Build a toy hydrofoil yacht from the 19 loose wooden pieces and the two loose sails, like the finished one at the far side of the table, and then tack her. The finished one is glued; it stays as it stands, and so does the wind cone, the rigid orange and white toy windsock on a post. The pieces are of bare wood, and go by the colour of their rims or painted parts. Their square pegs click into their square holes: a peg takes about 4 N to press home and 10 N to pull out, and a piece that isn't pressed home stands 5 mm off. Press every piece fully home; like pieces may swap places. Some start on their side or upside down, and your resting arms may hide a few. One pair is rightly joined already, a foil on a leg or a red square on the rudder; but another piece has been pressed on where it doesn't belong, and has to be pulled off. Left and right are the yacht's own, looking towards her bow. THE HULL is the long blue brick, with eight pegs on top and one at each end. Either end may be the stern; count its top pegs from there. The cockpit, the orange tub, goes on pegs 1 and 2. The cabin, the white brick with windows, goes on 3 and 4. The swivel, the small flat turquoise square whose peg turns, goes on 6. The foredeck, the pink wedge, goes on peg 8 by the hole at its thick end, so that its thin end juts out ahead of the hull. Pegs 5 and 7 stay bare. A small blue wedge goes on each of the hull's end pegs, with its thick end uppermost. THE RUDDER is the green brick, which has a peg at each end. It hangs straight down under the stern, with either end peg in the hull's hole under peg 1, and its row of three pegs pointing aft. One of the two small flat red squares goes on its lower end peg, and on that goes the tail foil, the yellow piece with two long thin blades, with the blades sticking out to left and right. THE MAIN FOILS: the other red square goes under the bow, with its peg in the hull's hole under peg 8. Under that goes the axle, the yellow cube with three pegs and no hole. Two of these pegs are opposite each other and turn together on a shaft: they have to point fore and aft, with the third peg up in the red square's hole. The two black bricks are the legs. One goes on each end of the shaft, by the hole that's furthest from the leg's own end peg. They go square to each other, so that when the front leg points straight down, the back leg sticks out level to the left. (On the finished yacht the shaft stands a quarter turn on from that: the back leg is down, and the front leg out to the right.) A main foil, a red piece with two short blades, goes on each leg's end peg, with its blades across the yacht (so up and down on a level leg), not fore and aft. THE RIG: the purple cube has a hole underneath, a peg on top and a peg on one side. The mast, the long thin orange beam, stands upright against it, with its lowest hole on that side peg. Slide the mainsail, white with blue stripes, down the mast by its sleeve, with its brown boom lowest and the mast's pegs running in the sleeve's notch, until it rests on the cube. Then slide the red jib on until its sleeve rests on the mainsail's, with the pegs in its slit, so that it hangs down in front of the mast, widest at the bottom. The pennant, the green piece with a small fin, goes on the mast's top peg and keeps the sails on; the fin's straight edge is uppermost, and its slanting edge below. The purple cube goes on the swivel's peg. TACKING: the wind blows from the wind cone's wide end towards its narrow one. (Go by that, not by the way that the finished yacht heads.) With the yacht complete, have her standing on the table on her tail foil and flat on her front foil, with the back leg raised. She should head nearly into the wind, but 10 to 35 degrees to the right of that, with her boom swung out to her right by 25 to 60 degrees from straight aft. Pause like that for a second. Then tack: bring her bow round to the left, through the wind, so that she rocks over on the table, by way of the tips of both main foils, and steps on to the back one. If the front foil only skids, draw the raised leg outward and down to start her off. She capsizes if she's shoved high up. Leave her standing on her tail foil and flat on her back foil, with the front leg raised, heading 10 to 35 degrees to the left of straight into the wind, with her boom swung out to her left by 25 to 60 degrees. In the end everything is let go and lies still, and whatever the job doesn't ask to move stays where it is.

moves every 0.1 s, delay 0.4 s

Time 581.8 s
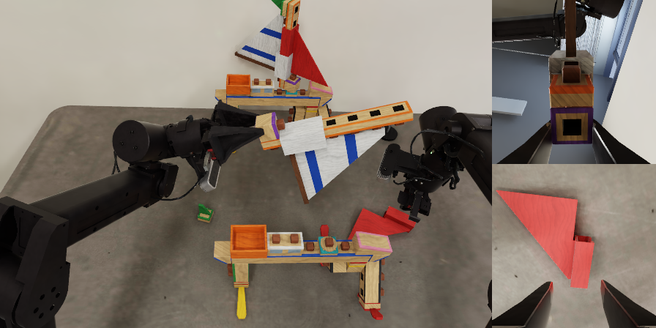C550 R593649354504599516546484587038 L512587348596471494510513599031

R500510502499501500500
R499511501498501500500
R500510501498502499500
R500511501
R499509501
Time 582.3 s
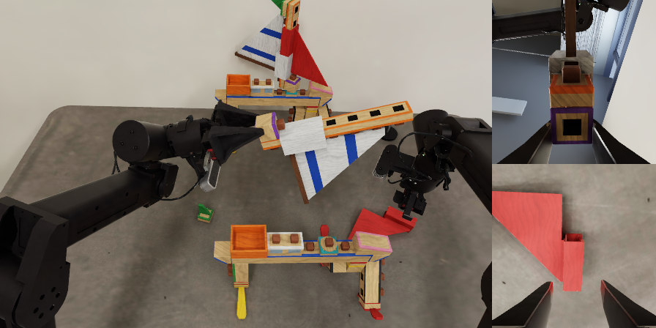C550 R595653357509598517551481584038 L512587348596471494510513599031

R498506500
R498504499
R498503499
R498503499
R498503498
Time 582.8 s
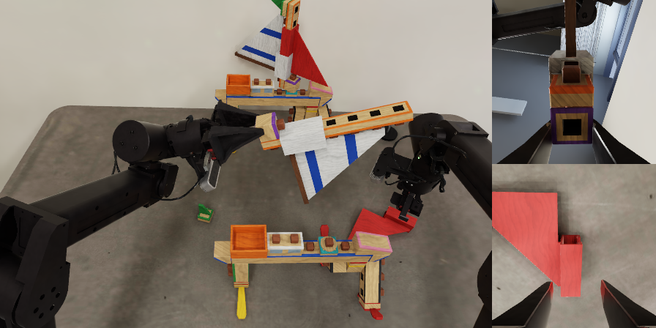C550 R596656358510598516552481583038 L512587348596471494510513599031

R498502498
R498502499
R499502499
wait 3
R500507501
R500515501
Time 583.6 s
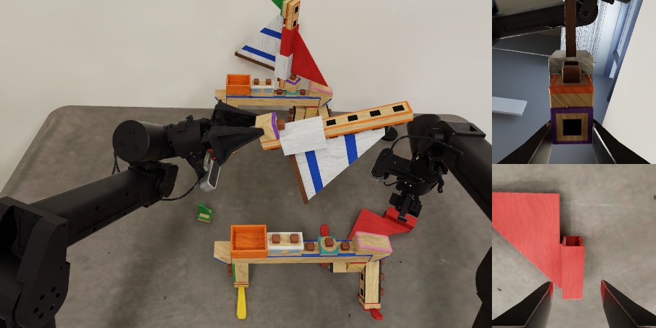C550 R595657358510598515552482583038 L512587348596471494510513599031

R501520503
R501519505
R501514505
R501511504
R501510504
R502509503
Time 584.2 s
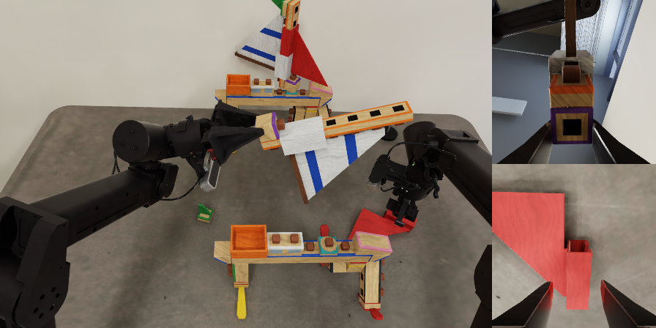C550 R595663357510599514552483584038 L512587348596471494510513599031

R502508503
R502507503
R502508503
R502507503
R502504502501501501461
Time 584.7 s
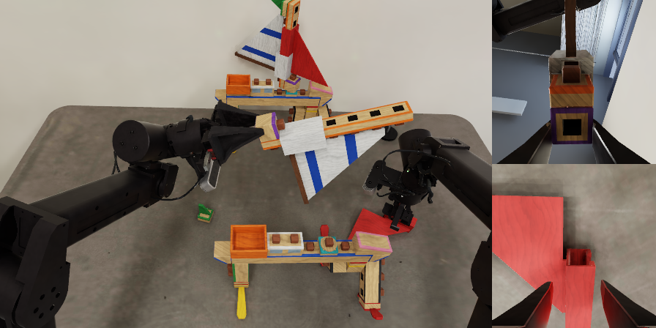C550 R595668358510598514552483584038 L512587348596471494510513599031

R502502501501501501461
R502501501501501500475
R502500501501501500477
R502500501501501500477
R502500501501501500477
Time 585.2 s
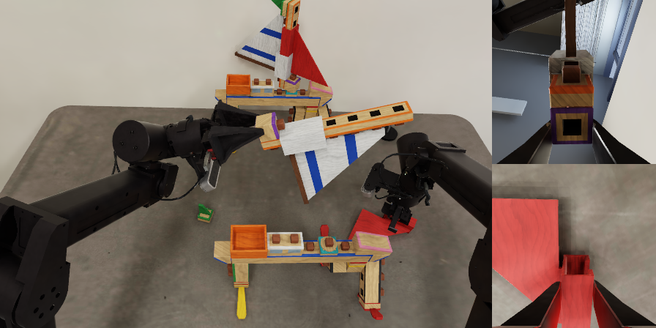C550 R595670359509598515552483584024 L512587348596471494510513599031

R502500501
R502500501
hold
hold
hold
R501490501 L499499500496501500490
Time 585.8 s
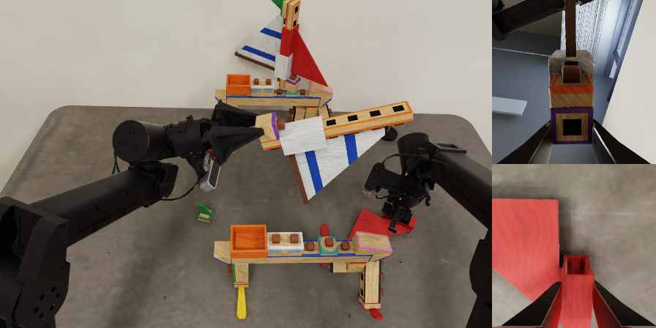C550 R595670359509598515553482583024 L512587348596471494510513599031

R501479500 L498498500492501500490
R497471508506497501490 L497495499487502499490
R493469514511495502490 L495493498483502499490
R490470522517492503490 L494492498481502498490
R489471526519491503490 L494492499479503498490
R488469526520490503490 L494492500478503497490
R488468525520490502490 L494492499477503497490
R488466523521490502490 L494492499477503497490
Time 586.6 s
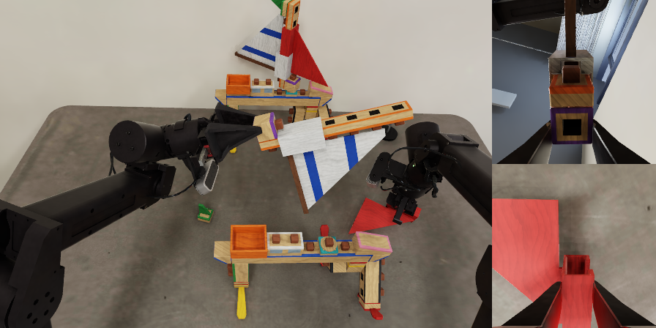C550 R595660364507596527550473582024 L511586347595470496514531594031

R488465522521489501490 L494492499477504497490
R488462520521489501490 L493493500476504497490
R488461519521490500490 L493493500476504497490
R488459516521490499490 L494492499476504496490
R488458514521490498490 L494493499476504496490
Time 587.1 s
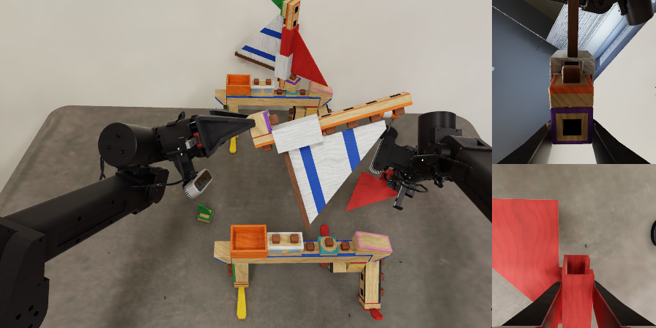C550 R591646375499581558539447575024 L508582346594467501521561576031

R487456511522489498490 L494494499476505496490
R487456510522489498490 L493494499476505496490
R487454507522490497490 L493494499476505495490
R488453504521491496490 L494494499476505495490
R487453501521491496490 L495496500476505495490
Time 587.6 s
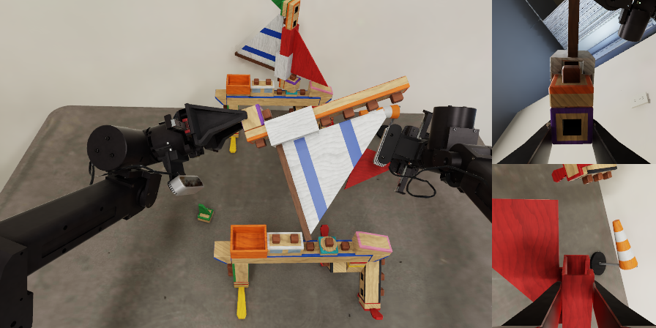C550 R587632381492562578528427562024 L506579344594465505527580553031

R486453499522490495490 L496497500476505495490
R486453495522490495490 L497498500476505494490
R487452493521491494490 L498500500476505494490
R491467495514494496490 L499500500484503496490
R491469493514495496490 L500501500484504496490
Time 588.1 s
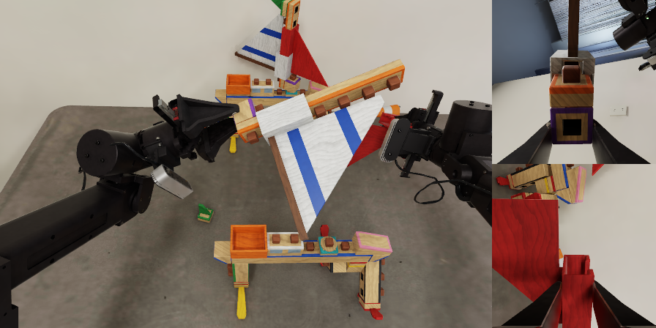C550 R582612382482533592515408536024 L503577343592462510536592518031

R490467489516494495490 L502503500481505495490
R492469491514495496490 L501503500485504496490
R491466489515495496490 L502503500485504496490
R491466486516495495490 L504505499483505495490
R492471488513496496490 L503504500486503496490
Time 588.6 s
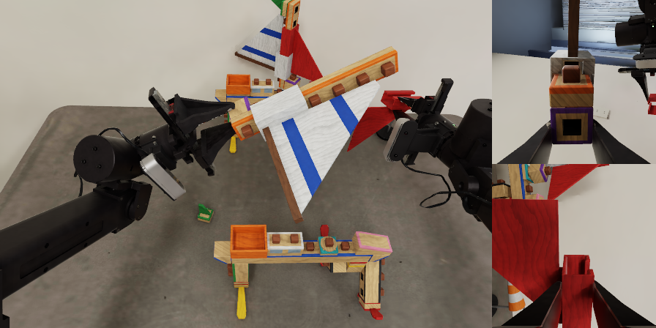C550 R579599380475515596506402517024 L503578343591460514541591494031

R492469486515496495490 L504505500486504495490
R491469482516496494490 L505507500483505495490
R492472485513497495490 L504506500486504496490
R491470482515497495490 L505508500485504496490
R489470478516496494490 L507511500482505495490
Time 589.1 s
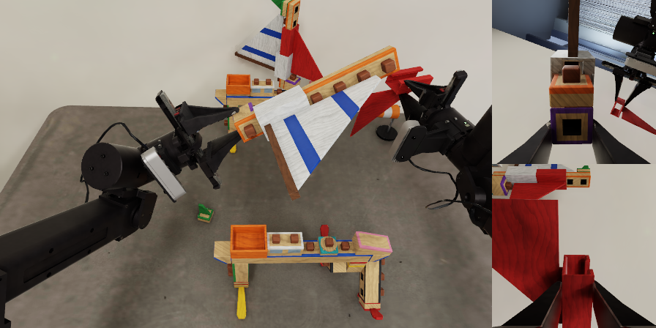C550 R575586374468495595498400494024 L505580343589459517545584470031

R491475483513497495490 L505508501486504495490
R490475481513497495490 L506509500486504495490
R490477479514497494490 L507510498483505494490
R491480483511497496490 L505508499487504496490
R492480483511498496490 L505508499488504496490
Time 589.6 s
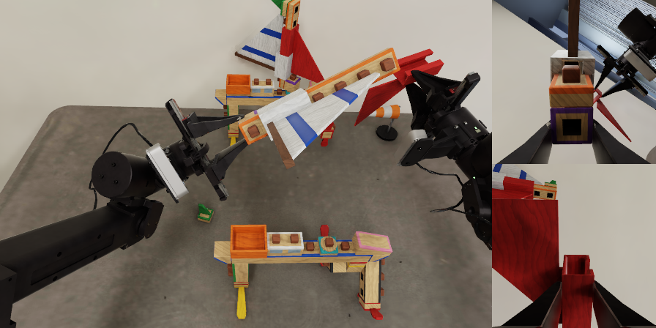C550 R572575367461480590491404474024 L507584343588458521547574451031

R492484483510499496490 L505508498487504496490
R493485485508499497490 L504508499489503496490
R493486487507499497490 L504507498490503497490
R493489488507499498490 L504506498491503497490
R493490488507499498490 L503505498492503497490
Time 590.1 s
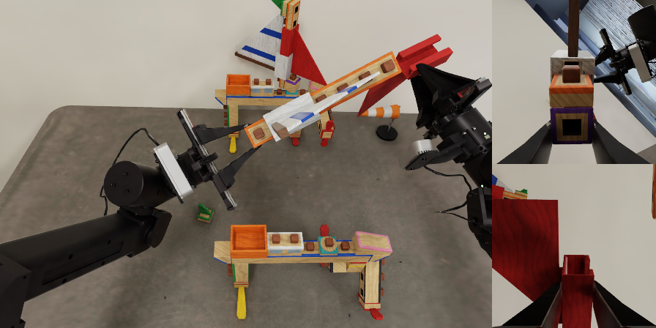C550 R568569360456469584485410459024 L509588343587457525548559435031

R495491491505499499490 L502504498495502498490
R495493493503500499490 L502503498496502498490
R493496493 L502503497495502498490
R493496493502500500490 L502503497495502498490
R495497494 L502503497495502498490
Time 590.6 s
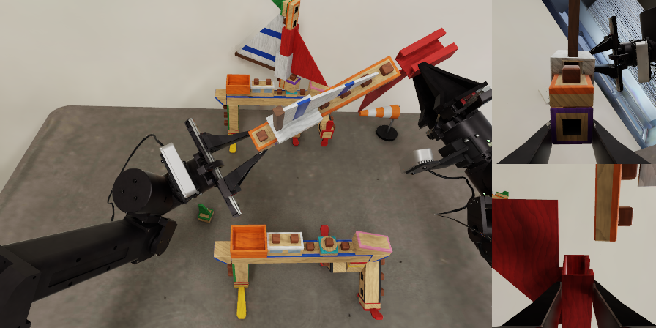C550 R566566356454463581483415451024 L511591342586458528547548426031

R497496496 L502502497495503498490
R499495498 L503503497495503498490
R501496499 L502502497497502499490
R501496499 L501501498
R500496499 L501500498
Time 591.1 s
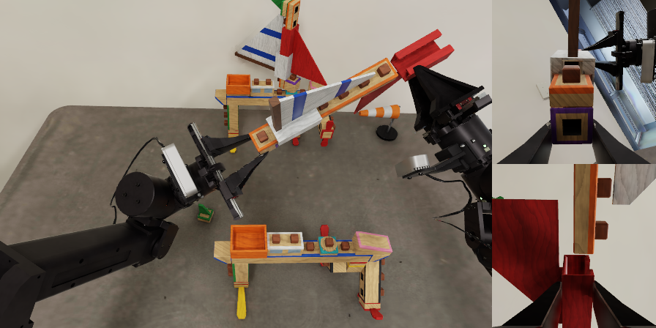C550 R563566354452462579482416449024 L512593342586458529546541421031

R500496499 L501500497
R500496499 L500500498
R500497499 L500500498
L501500498
L500500498
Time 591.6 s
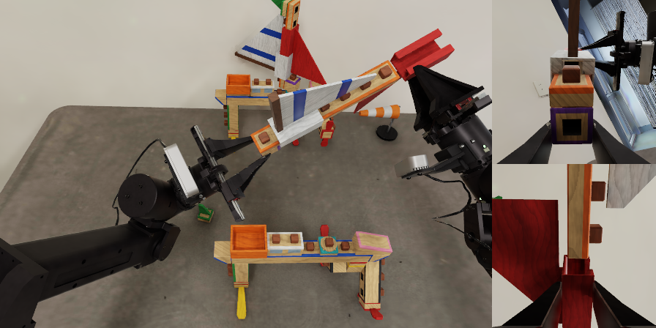C550 R563565353453462579482416449024 L513593342586458529546539420031

L500499498
hold
hold
hold
hold
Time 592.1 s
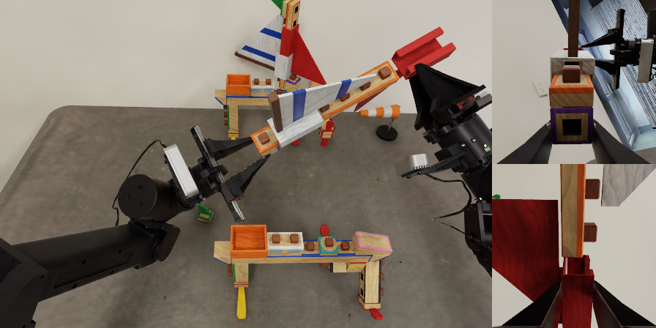C550 R563564353453461580482416449024 L512593342586458529546539420031

R500503499502506504490
R500506498504513509490
R501506497505517511490
R502503496505518511490
R501500496504512507490
R499500496502506503490
R497501497
R496501497
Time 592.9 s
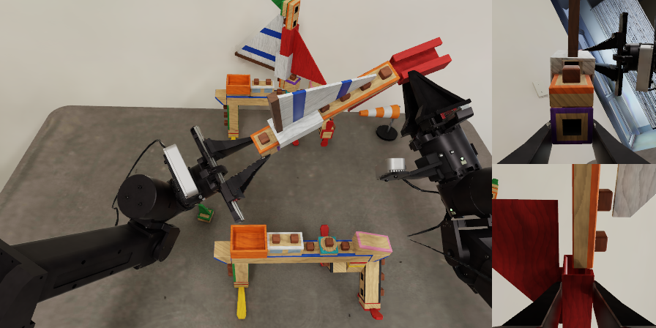C550 R562567352472454584483416448024 L512593342586458529546539420031

R497501499
R496500501
R496499502
R496499503
R496500503499493496490
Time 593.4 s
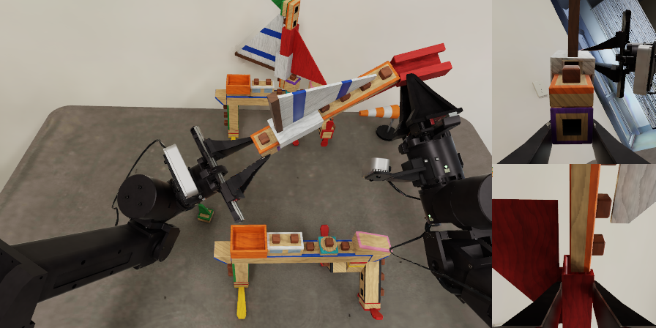C550 R561567351479452585483416448024 L512593342586458529546539420031

R496501502498488492490
R496501501497484490490
R494502501497483490490
R493503499497487493490
R492505498497491496490
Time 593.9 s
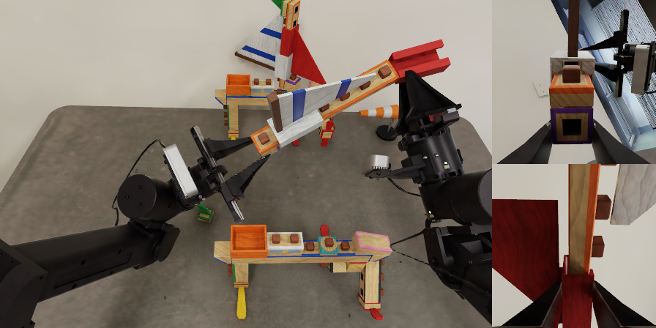C550 R561566353473453584482417448024 L512593342586458529546539420031

R492505497498494498490
R492505496499496499490
R492505497499496499490
R492505497499496499490
R495504499499497499490
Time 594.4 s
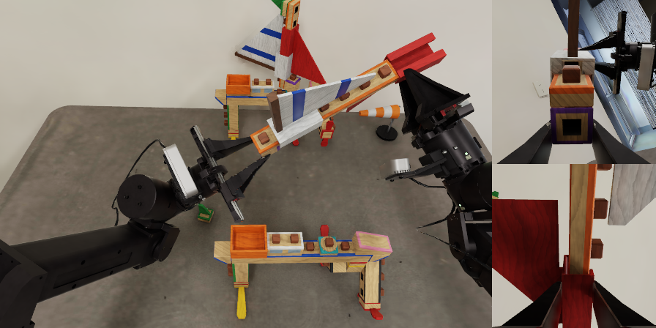C550 R560566353458459581482417448024 L512593342586458529546539420031

R499503500
R499502500
R499502500
R500502500
hold
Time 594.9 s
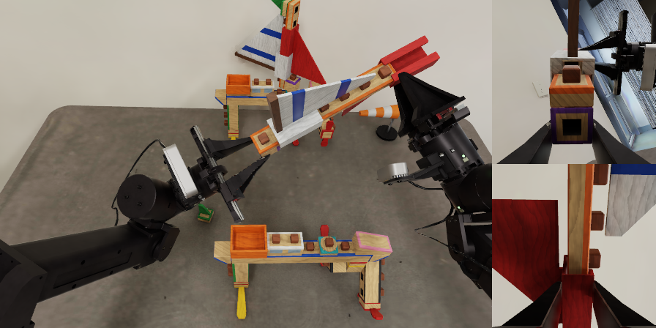C550 R558567352455459579483417447024 L512593342586458529546539420031

hold
hold
hold
R493503498
R487505495501500500490
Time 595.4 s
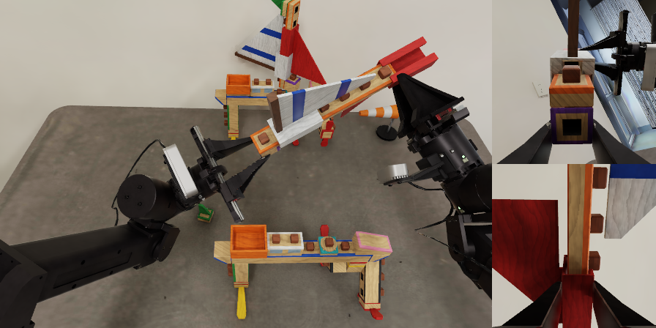C550 R558567352454460579483416448024 L512593342586458529546539420031

R480508492
R477508490
R476509489
R476509490
R478509491
R480507492
R485505494
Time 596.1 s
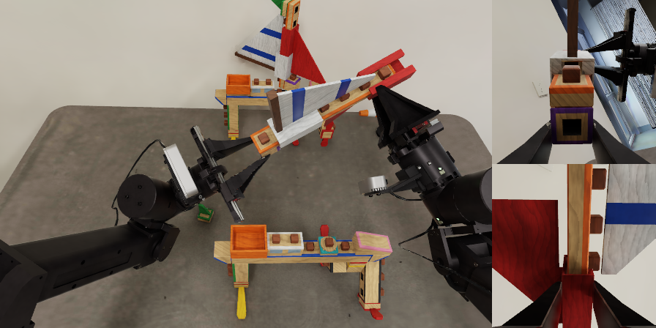C550 R548572348453460578484416448024 L512593342586458529546539420031

R488504495
R491503495
R492503496
R493503497
R495502498
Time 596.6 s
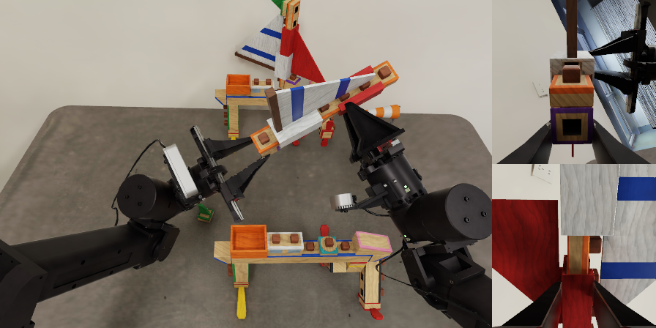C550 R539576345453460579484417447024 L512593342586458529546539420031

R495502498
R494502497
R492503497501501501490
R495502498
hold
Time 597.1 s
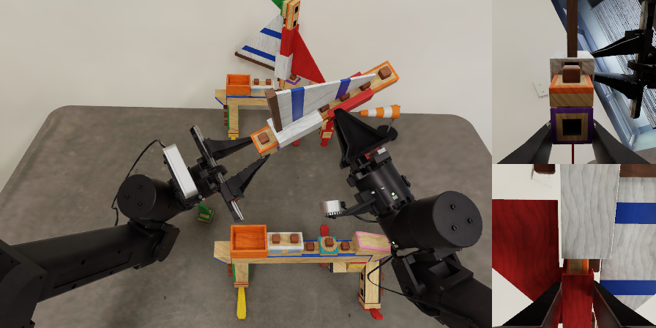C550 R536577344453459579483417447024 L512593342586458529546539420031

hold
hold
hold
R500500500500501500515
R500499500500500499515
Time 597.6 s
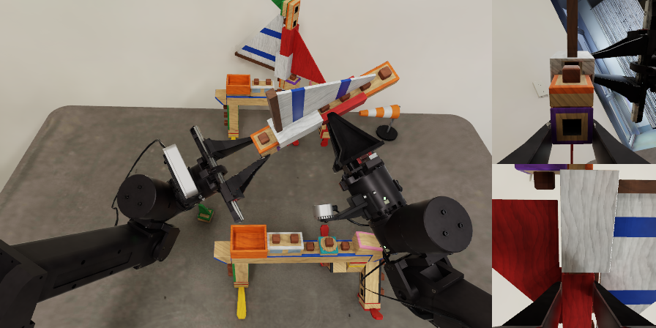C550 R534578343454459578484417447024 L512593342586458529546539420031

R500500500500500499513
hold
hold
hold
hold
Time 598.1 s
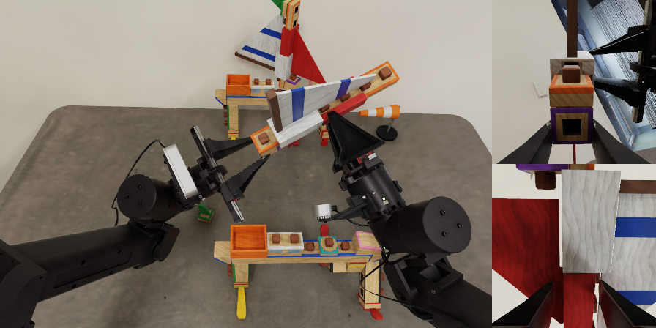C550 R534578343454459579483417447037 L512593342586458529546539420031

R505504493499499501500 L498503508497501498490
R510508486498497502500 L496505516493502497490
R508507489493494504500 L493508523489503495490
R503504496489491506500 L491508527486504494490
R500503502485489508500 L491507522483505492490
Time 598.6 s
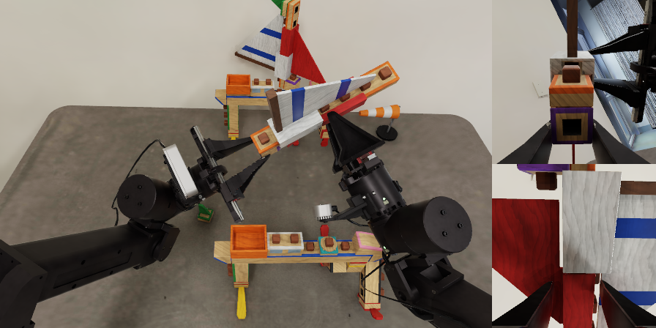C550 R536579341454459579484417447037 L513594343586458529545537419031

R499502504483488510500 L492504516482506491490
R499500505481488510500 L494501511482506490490
R499500505481488510500 L494499510481505490490
R500500503480489511500 L495497504481505490490
R500501502480490511500 L497495500481505490490
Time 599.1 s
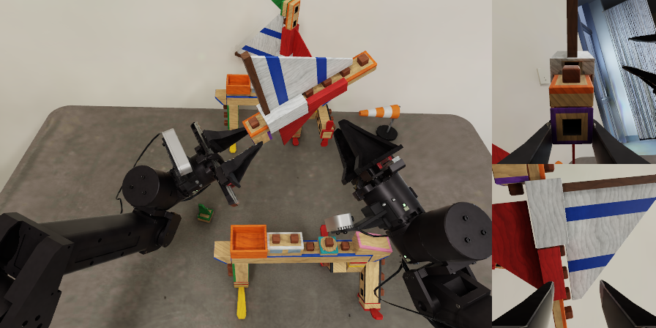C550 R537579340448466578497409459037 L510597352584457533543514411031

R500500501480491511500 L499493493481505489490
R501501500480491511500 L500493489481505489490
R501501498480492511500 L501492485482506489490
R502500497479492511500 L500492483482506489490
R502500496479492511500 L499493481482505490490
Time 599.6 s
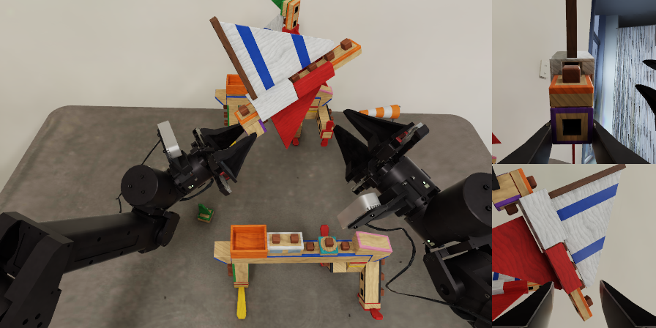C550 R538577341440478577517402486037 L508595354580455540536481409031

R502500495479493511500 L499494480482505490490
R502500493479493511500 L498495479482505489490
R503500492479494511500 L498496479482505489490
R502500491479494511500 L496497479482505489490
R502500490479495512500 L495498479482505489490
